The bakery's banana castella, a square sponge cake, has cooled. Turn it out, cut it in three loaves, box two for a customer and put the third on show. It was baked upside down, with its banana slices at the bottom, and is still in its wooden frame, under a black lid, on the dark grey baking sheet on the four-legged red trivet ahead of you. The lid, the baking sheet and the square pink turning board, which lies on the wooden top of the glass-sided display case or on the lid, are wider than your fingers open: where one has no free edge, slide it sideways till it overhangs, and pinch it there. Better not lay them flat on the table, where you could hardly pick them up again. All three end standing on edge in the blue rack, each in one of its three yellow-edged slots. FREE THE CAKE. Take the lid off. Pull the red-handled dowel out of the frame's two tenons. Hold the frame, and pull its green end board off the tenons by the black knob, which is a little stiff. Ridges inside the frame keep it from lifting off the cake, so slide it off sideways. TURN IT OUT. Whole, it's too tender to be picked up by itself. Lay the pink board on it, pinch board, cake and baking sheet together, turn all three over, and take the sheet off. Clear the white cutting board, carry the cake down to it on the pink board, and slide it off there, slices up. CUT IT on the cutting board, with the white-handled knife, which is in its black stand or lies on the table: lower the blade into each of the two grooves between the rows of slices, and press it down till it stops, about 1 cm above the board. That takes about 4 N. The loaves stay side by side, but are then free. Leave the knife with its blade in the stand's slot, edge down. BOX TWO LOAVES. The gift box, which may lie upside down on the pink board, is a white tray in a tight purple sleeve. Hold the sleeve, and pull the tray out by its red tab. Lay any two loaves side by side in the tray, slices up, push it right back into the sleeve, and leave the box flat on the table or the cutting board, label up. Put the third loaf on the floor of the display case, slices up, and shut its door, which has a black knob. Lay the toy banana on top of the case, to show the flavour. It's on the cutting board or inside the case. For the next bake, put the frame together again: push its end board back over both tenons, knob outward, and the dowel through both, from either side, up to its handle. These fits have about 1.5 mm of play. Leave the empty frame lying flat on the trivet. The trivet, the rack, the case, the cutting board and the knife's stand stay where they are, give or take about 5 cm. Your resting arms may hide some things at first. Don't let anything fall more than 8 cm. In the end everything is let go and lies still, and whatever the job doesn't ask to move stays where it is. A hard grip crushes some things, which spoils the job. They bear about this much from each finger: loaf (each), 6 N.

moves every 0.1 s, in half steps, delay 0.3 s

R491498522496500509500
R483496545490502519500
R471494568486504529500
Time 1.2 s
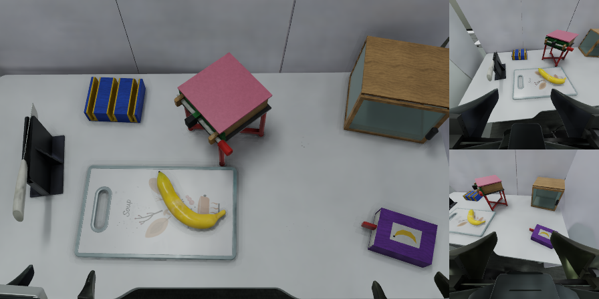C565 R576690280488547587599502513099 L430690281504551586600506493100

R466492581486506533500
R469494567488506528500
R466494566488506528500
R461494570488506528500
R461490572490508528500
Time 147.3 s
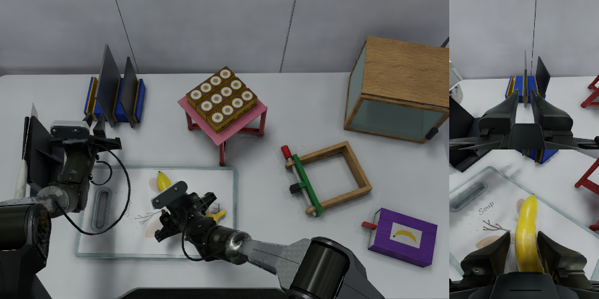C565 R469747328459573555579499561049 L424719372503526596600502497023

R499500502497500503463
R499500502499500502464
R500500500499500502465
R500500500500500500465
hold
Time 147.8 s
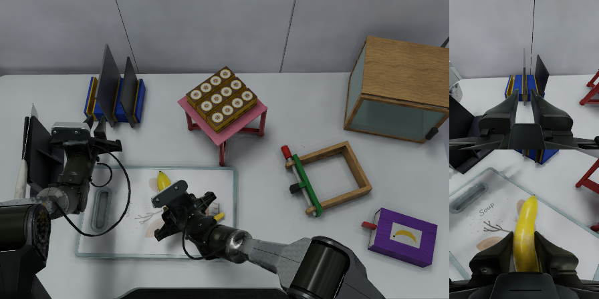C565 R468747329458573554579500561035 L425720371504527596600503496023

hold
R504476500
R506452501
R523440497499504497490
R537436494497508497490
R562446492497512492490
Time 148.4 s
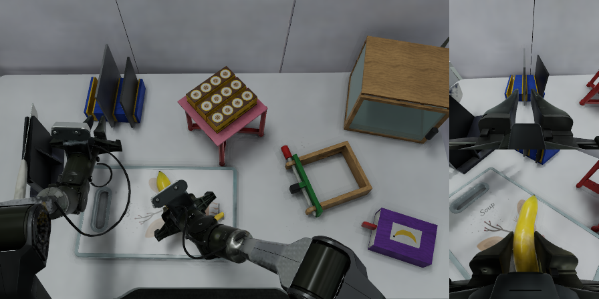C565 R468746328458573553579500562035 L425720371504527596600503496023

R579456488495514487490
R582464487495514487490
R583462488493512486490
R585462490492512488490
R586460491492512488490
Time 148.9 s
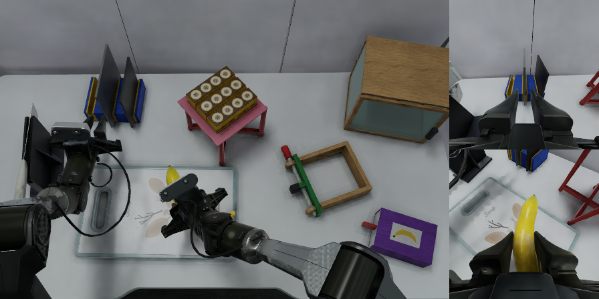C565 R477734327463575554582500557035 L425720371504527596600503496023

R567470491495508491490
R567470496495508491490
R572468500494510489490
R584462503492512488490
R561474500493508491490
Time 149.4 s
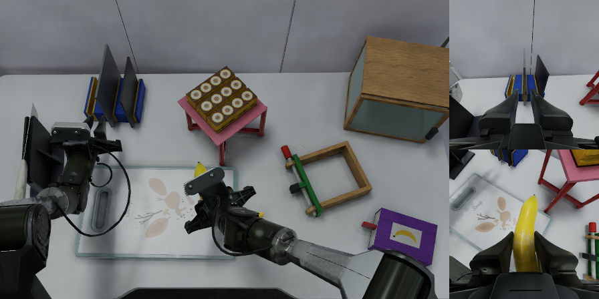C565 R492726326472580553586497550035 L425720371504527596600503496023

R560474508495508491490
R563470516495508491490
R572466524494510489490
R573464533493512491490
R566460543494510493490
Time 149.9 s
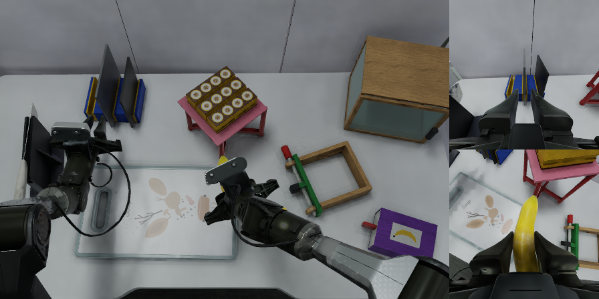C565 R504720328479583552589494545035 L425720371504527596600503496023

R564458549496510494490
R543468536497506497490
R543470538497506497490
R544468545499506497490
R553466555497508497490
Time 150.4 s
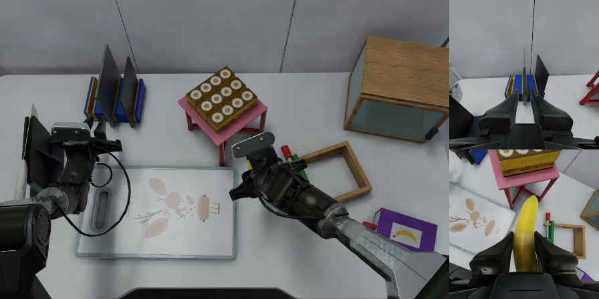C565 R518713336488586550592490538035 L425720371504527596600503496023

R541476541497506497490
R541482541496504498490
R546482546496504498490
R553480555496506498490
R540484543
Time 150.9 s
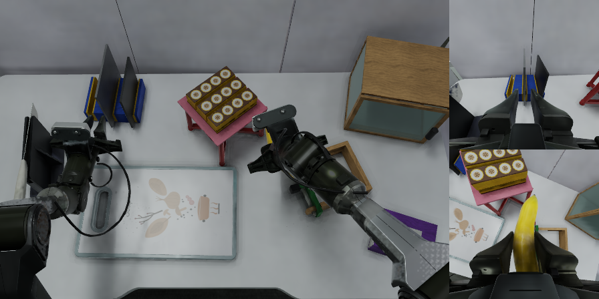C565 R528707346492586550594489533035 L425720371504527596600503496023

R543484542496504498490
R546482546
R555478554497504501490
R542484540
R544486538499502502490
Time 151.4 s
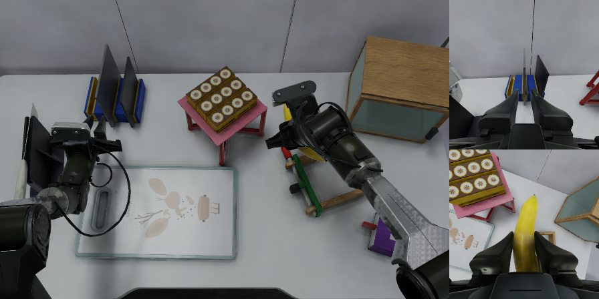C565 R537704357495587549595489529035 L425720371504527596600503496023

R550484541498500504490
R558482548500500504490
R544484538
R545486537500500504490
R550486541500500504490
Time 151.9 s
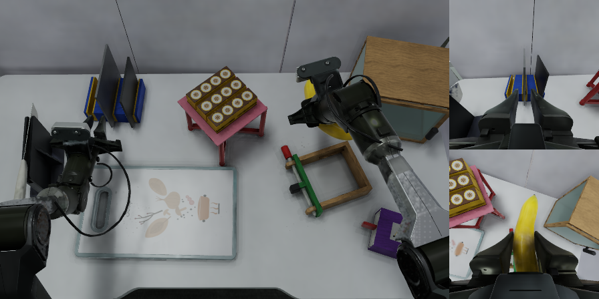C565 R549700367495587550596490527035 L425720371504527596600503496023

R558484547502500505490
R546486535
R547488533505498504490
R552490537506498507490
R560488543508498508490
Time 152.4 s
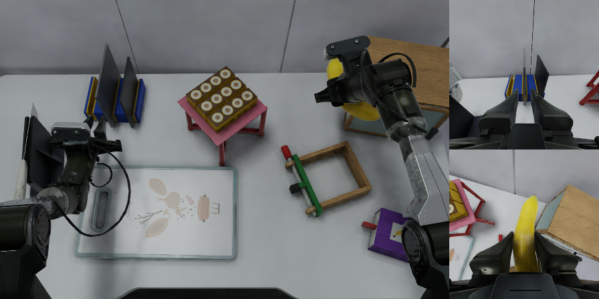C565 R561697377494586551597492525035 L425720371504527596600503496023

R549490534506498507490
R549492532507498505490
R555496534508498506490
R562496539510496507490
R549496532508496506490
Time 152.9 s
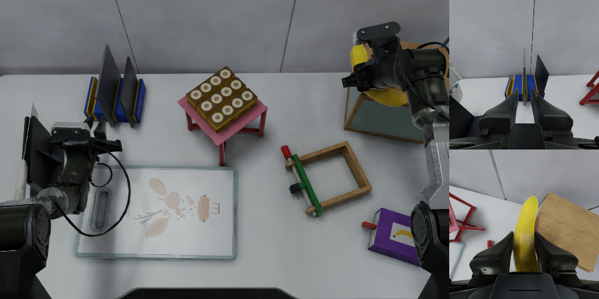C565 R573696385491583554597495524035 L425720371504527596600503496023

R551498533510496507490
R551498535512496507490
R547500533512494507490
R545498532512496507490
R526494522511498505490
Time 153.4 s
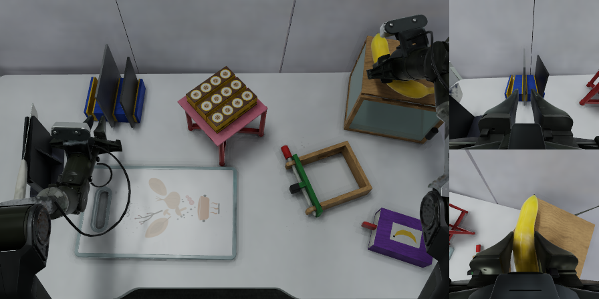C565 R586697391488581558597497525035 L425720371504527596600503496023

R518492519509498504490
R516492518509498504490
R514494517509496504490
R515496515509498504490
R515494515507498503490
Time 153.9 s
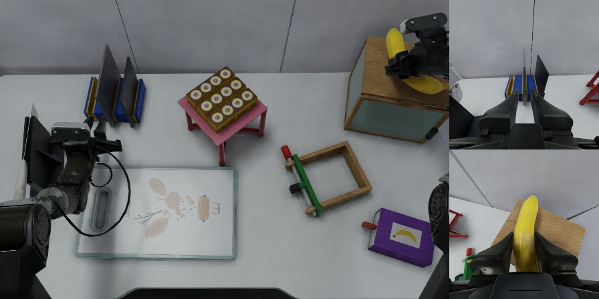C565 R594699395484578561597499526035 L425720371504527596600503496023

R513492516507498503490
R512492514507498503490
R511494511507498503490
R505494509506498502490
R501492507
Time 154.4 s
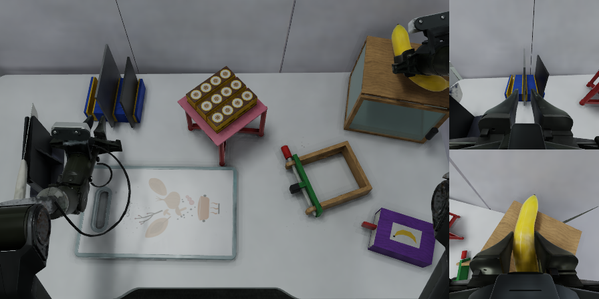C565 R598700398483575563596500526035 L425720371504527596600503496023

R497488507
R495488507
R495488507
R496488505
R496490505
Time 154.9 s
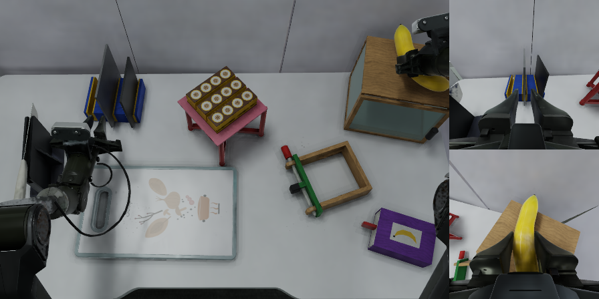C565 R599701398482575564596501527035 L425720371504527596600503496023

R497494503
R499496502
hold
hold
hold
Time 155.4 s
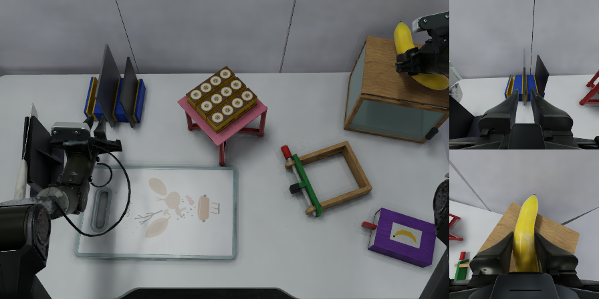C565 R599699399481574565596501527035 L425720371504527596600503496023

R498512499
R497528501
R498534499
R499534497
R499528497
R498524499
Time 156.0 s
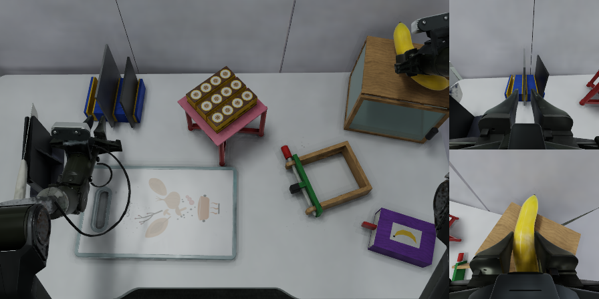C565 R599701399481573565596500527035 L425720371504527596600503496023

R499514497
R499506497
R500504496500500500519
R500504496498500499519
R498504495498500499516
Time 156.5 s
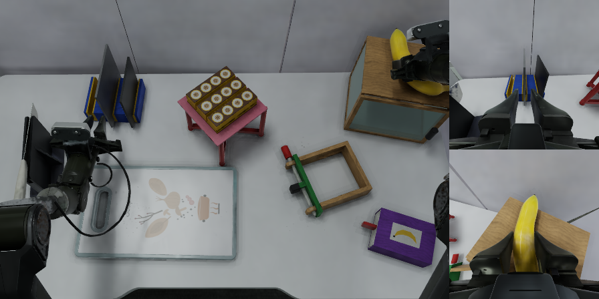C565 R599706399481573566596500527035 L425720371504527596600503496023

R498506495
R500506496
R502506496
R501504498
R499504497
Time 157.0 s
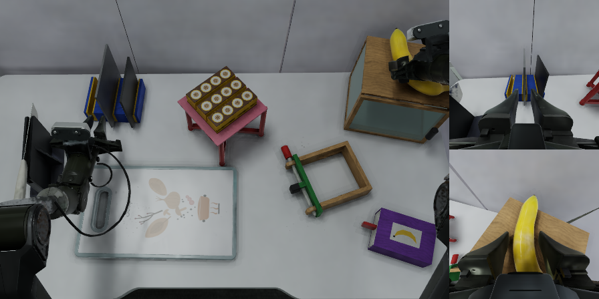C565 R599706399481573566596500527053 L425720371504527596600503496023

hold
R504482486
R508458475
R508442466
R511440463
R493456475502496494500
R475472487507490488500
R456484496511486479500
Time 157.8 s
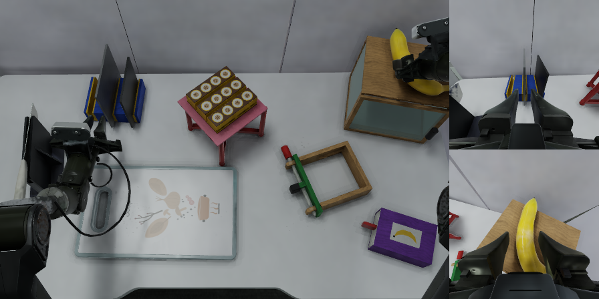C565 R599699396481573566596499528053 L425720371504527596600503496023

R439484505518482473500
R427486508522478468500
R423488508526476465500
R420494503528474464494
R418500500530474465494
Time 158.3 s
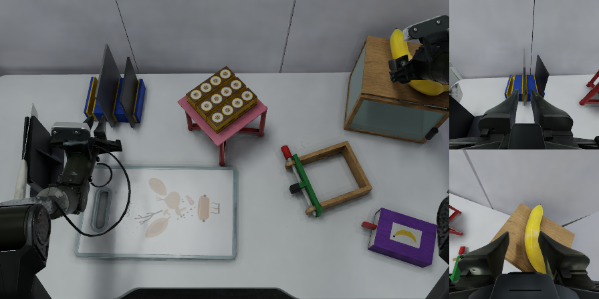C565 R593694393484570569593488534053 L425720371504527596600503496023

R417504495530474465500
R416506493529474467500
R443502495523482477500
R445504492523482477500
R437508489525480476500
